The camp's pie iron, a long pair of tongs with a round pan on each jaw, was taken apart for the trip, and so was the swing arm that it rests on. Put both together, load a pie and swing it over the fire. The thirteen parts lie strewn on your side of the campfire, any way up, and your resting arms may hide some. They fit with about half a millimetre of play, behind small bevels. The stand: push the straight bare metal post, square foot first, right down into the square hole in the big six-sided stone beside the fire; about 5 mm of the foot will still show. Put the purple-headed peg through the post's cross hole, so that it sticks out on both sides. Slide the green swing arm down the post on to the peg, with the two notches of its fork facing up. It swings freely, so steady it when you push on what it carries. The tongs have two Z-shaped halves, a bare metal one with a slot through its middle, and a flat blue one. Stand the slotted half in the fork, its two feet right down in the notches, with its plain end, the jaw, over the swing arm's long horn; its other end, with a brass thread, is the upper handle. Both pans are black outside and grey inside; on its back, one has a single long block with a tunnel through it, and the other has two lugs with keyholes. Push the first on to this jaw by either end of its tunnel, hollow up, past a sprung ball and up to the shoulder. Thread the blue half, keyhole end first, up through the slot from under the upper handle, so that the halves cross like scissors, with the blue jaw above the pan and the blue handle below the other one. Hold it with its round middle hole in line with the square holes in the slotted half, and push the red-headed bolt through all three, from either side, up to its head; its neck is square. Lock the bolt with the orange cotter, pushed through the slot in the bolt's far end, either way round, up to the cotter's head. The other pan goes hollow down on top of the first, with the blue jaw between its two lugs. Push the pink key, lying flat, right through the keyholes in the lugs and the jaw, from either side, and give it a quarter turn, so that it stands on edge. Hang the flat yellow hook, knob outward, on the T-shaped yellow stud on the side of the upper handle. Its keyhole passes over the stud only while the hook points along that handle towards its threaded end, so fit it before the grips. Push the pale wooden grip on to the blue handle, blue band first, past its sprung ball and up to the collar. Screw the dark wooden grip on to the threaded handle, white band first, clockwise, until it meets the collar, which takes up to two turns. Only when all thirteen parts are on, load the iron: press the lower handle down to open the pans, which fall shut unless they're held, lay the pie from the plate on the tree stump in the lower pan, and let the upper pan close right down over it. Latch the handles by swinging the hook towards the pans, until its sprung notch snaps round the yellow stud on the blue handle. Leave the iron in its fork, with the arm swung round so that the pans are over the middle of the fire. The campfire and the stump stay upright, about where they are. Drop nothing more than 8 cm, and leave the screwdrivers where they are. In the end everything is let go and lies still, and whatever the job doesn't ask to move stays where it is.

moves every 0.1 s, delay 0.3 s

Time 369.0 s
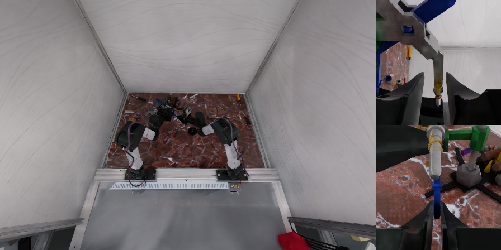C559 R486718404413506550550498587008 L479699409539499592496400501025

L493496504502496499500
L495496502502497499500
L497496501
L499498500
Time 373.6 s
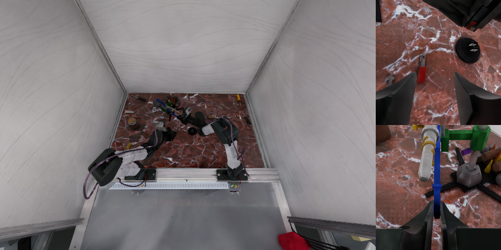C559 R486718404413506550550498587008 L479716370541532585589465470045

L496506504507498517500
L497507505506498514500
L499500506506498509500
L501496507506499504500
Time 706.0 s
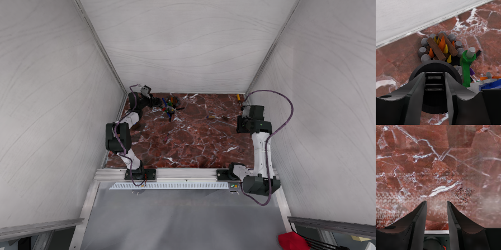C559 R586687360501582557600500500025 L447692428552519583585495448023

L502499500
L502497500
L502496500
L502496500
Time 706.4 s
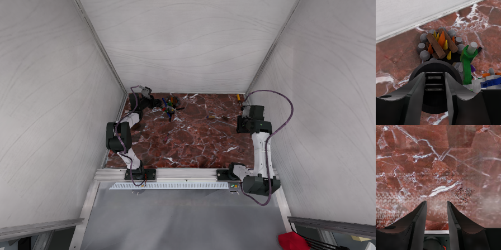C559 R586687360501582557600500500025 L447696428552521583586494448023

L502497500
L502497500
L501497500
L501497500
L501497500
L501497500
L501497500
L501497500
L500497500
L500497501
L500497501
L500497501
L500497501
L500497501
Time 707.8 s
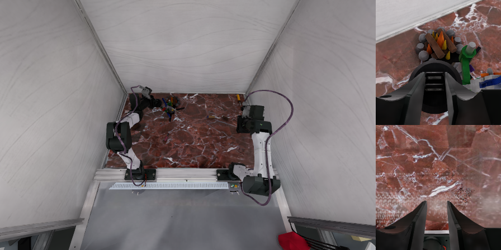C559 R586687360501582557600500500025 L448695427552521583585494448023

L500497501
L500497501
L500498501
L500498501
L500498501
L499497501
L499499501500499499490
L500501501
L500503501
L500504501
L499505501
L499505501
L499506500
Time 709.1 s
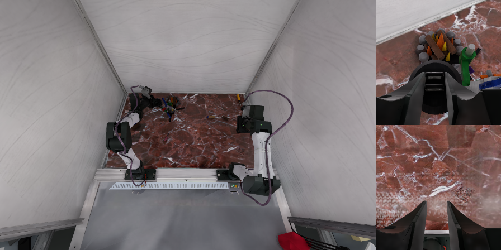C559 R587687360501582557600500500025 L448695428552520583585494448023

L499506500
L499506500
L499506500
L499506500
L499507500
L499506500
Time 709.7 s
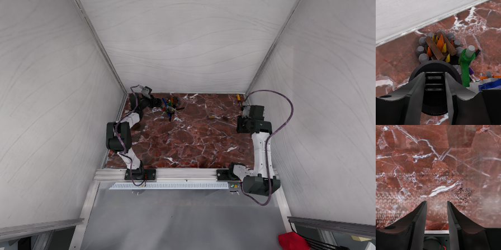C559 R587687360501582557600500500025 L448694428552519583585494448023

L499506500
L499504499
L499503499
L499503499
L499502499
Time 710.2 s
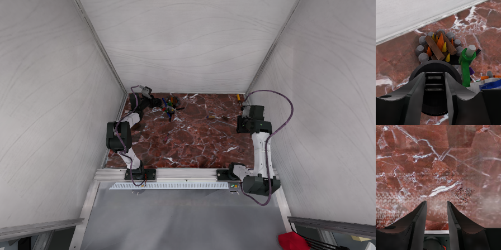C559 R587687360501582557600500500025 L448695428552520583585494448023

L500502499
L500502499
L500502499
L500502499
L500502499
L500502499
L500502499
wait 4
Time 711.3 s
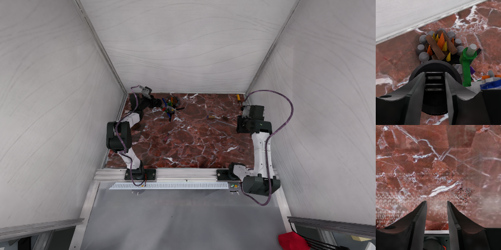C559 R587687360501582557600500500025 L448696428552520583585493448023

L499498498500500501516
L499496496500500503516
L499496496500500502515
L499497496
L500499498
L500501499499500500500
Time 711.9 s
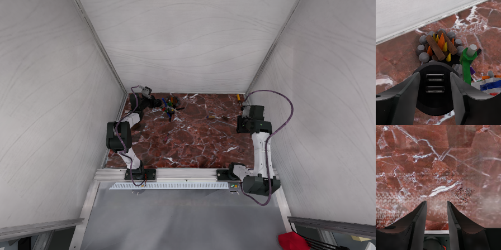C559 R587687360501582557600500500025 L448695428552520583585494448037

hold
hold
L500504498
L500505498497500500500
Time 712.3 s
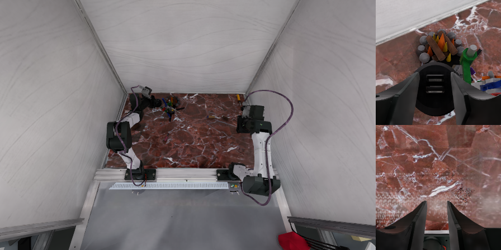C559 R587687360501582557600500500025 L448695428552519583585494448038

L500505498497500500500
L500505498497500500500
L500505498497500500500
L500504498
L500503499
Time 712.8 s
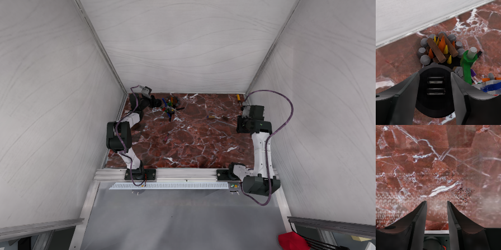C559 R587687360501582557600500500025 L448694428552518584585495448038

hold
hold
hold
L500498501
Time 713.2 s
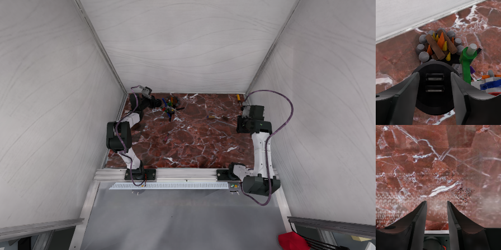C559 R587687360501582557600500500025 L448696428552520583585493448038

L500498501
L500498500
L500498501
hold
L500498501
hold
L500498500
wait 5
L493495489
L486493478500502501500
L485493467500501502500
L485496459498501502500
L493506454496500503500
L501516451494499504500
